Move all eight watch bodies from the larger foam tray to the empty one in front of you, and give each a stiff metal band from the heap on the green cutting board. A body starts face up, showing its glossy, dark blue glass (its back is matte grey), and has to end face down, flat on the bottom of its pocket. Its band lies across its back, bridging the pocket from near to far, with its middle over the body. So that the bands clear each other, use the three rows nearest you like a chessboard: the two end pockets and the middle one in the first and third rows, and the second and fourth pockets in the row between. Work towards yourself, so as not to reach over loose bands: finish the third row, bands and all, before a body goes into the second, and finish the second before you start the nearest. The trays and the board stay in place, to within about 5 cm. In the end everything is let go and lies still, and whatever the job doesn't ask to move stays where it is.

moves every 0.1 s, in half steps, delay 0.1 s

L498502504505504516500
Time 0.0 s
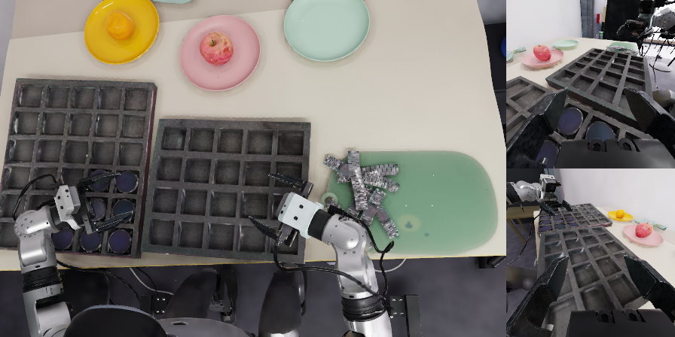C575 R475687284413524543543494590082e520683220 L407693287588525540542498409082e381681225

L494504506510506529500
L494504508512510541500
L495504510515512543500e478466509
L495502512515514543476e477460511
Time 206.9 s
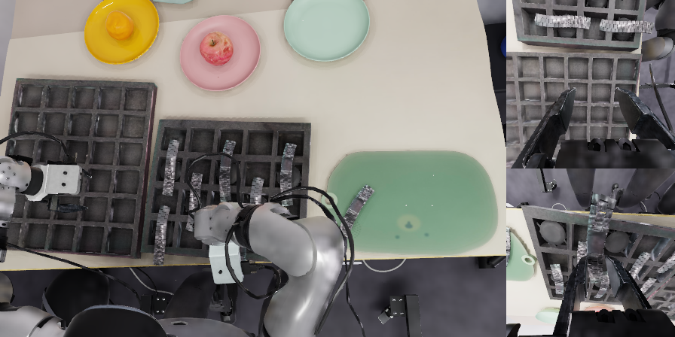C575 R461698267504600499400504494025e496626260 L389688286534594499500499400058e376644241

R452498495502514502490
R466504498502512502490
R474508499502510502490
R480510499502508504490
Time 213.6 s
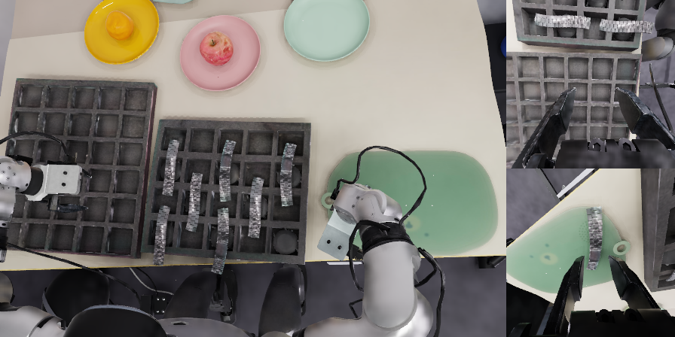C575 R518705278506600502412504547036e523634242 L389688286534594499500499400058e376644241

R508514506502506500500
R504510504
R502506504
hold
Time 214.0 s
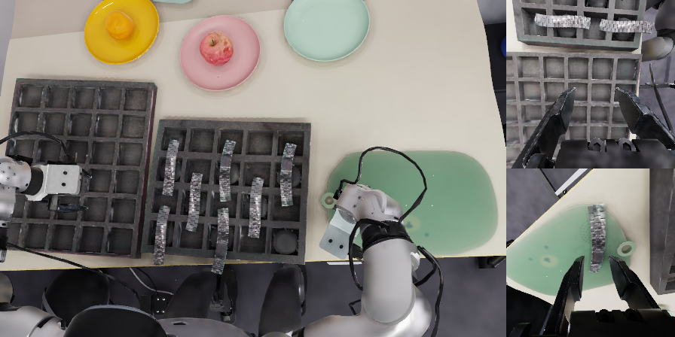C575 R519707279506600503413504549036e523635243 L389688286534594499500499400058e376644241

hold
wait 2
R498518502498502498500
R498536502496502498500
R500538504
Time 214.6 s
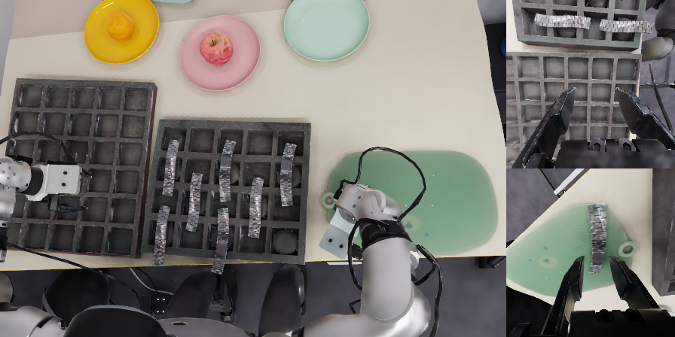C575 R518710278507600501413506548036e523636244 L389688286534594499500499400058e376644241

R502528504
R502516504
R500510502
R500506502
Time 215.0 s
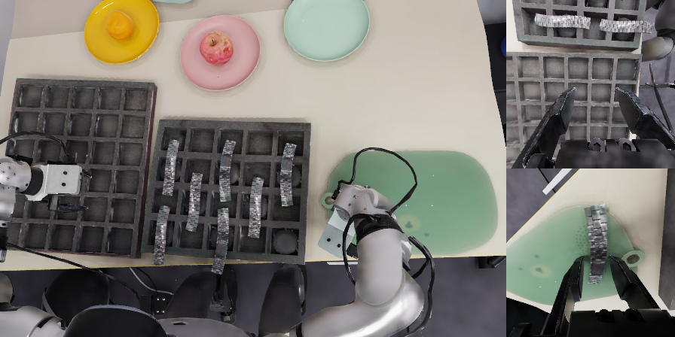C575 R518714279507600500413506549036e522638247 L389688286534594499500499400058e376644241

R502506502
R502506500500500498473
R502504500500500498473
R506504496498500496484
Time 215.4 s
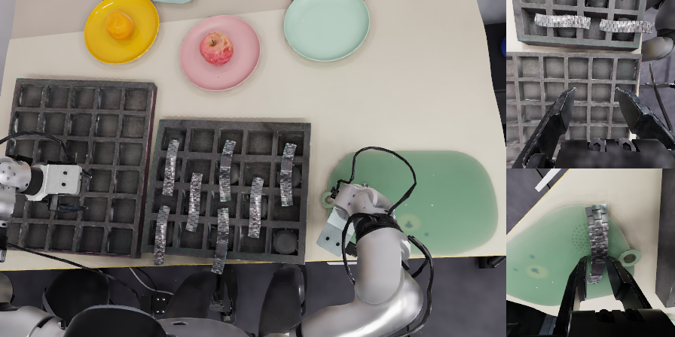C575 R517714280505600502413504549026e522638247 L389688286534594499500499400058e376644241

R506504496498500498484
R508504496498500498484
R506484496
R506464496
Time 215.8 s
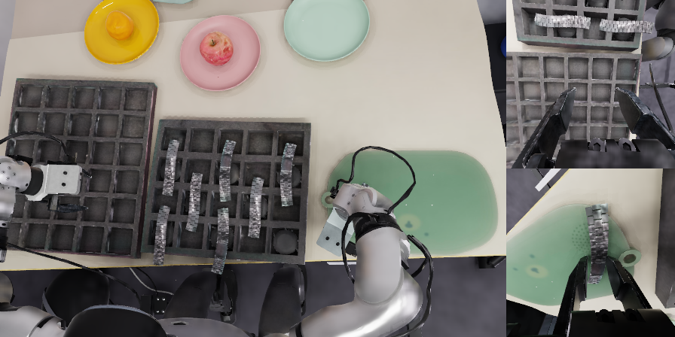C575 R518714280506600502413505549026e522637246 L389688286534594499500499400058e376644241

R483436487498490500490
R455420481496476506490
R432434468494472508490
R422454464494472508490
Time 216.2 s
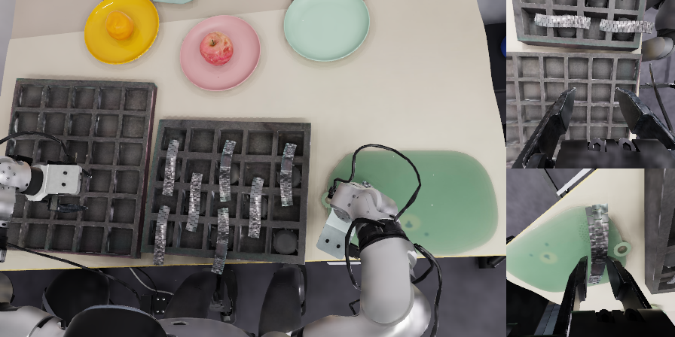C575 R515702277507600501409506541026e523634242 L389688286534594499500499400058e376644241

R420468467496476508490e507496482
R418474469500478508490e505500490
R414478471502480508490
R416480471502480506490
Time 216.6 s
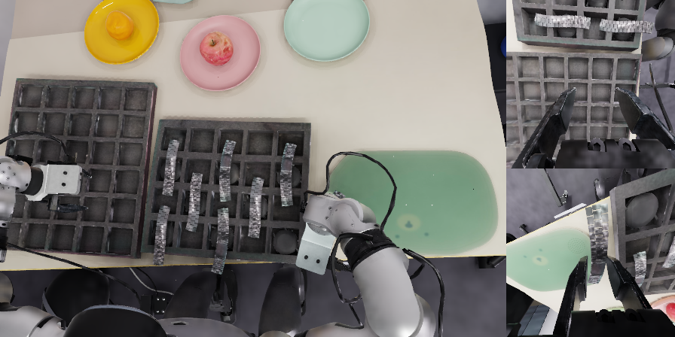C575 R502698271504600499404504528026e524632240 L389688286534594499500499400058e376644241

R422488472500480506490
R428496474500480506490
R439498477500480506490
R447498481500484506490
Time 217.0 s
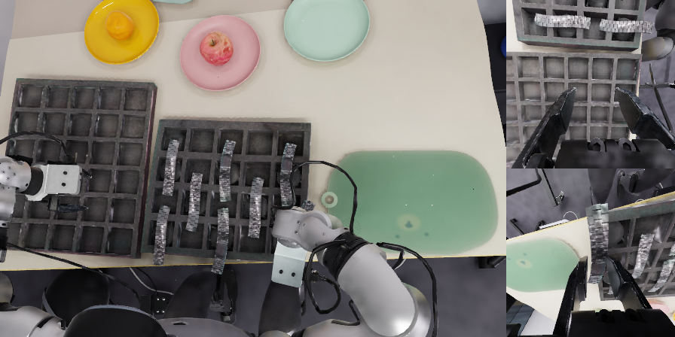C575 R491698266503600499402503518026e522631242 L389688286534594499500499400058e376644241

R459496486500488506490
R471504492500490506490
R482510495500492506490
R488514497502492504490
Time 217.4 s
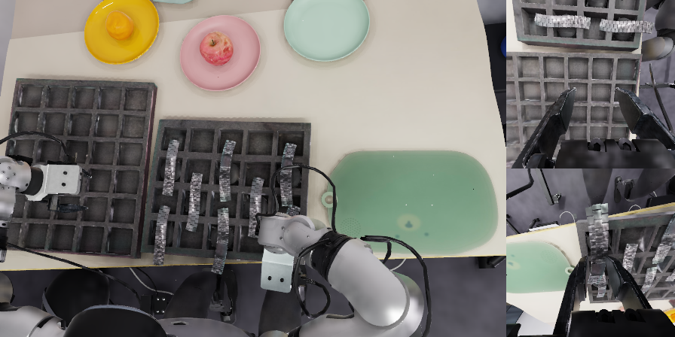C575 R486699265500600498401500513026e520631245 L389688286534594499500499400058e376644241

R490514497502492502490
R490514497502492502490
R490514497500492502490
R492514496500494502490
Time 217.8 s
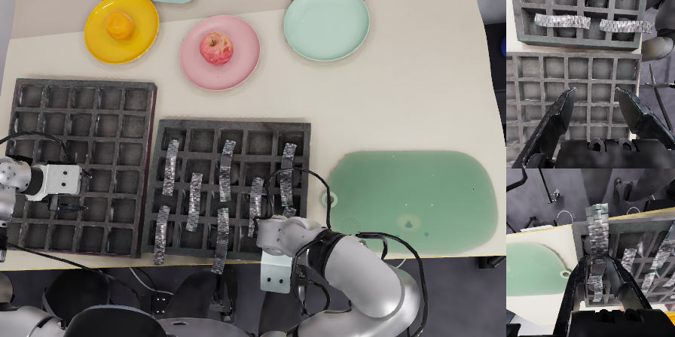C575 R485702264500600499400500509026e520632247 L389688286534594499500499400058e376644241

R494508496
R496502498
R496500496
R496500496
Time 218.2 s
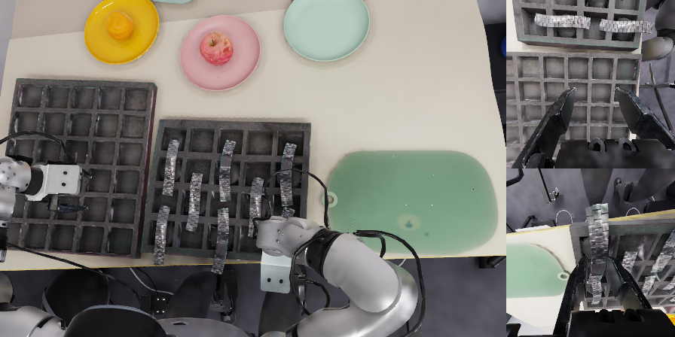C575 R485703264500600499400500508026e519633248 L389688286534594499500499400058e376644241

R496498496
R496498496
R496498496
hold
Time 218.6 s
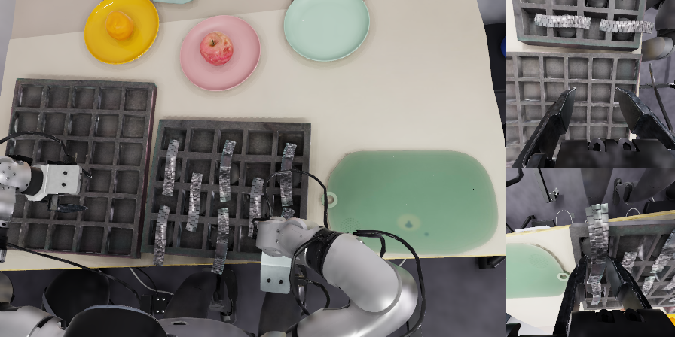C575 R485703264499600499400499508026e519633248 L389688286534594499500499400058e376644241

hold
hold
hold
R500510502502496506490
R500520502503494510490
